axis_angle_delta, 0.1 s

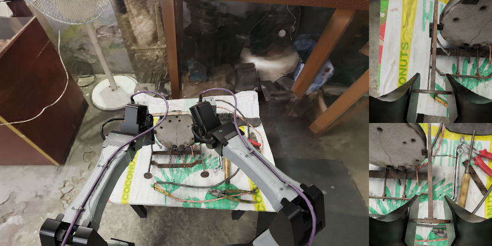R 388 -65 225, 73 0 -68, 2 -100 2, 36. L 385 166 225, 72 2 -69, 2 -100 0, 37. Camera -50 15 854, 62 -1 -78, -3 -100 -2

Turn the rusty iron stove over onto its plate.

right position: 0.0 0.3 2.7; rotation: 0.55 -0.55 0.63 1.0; gripper: 0.0
left position: 0.0 0.1 3.3; rotation: -0.08 -0.99 0.07 2.0; gripper: 0.0
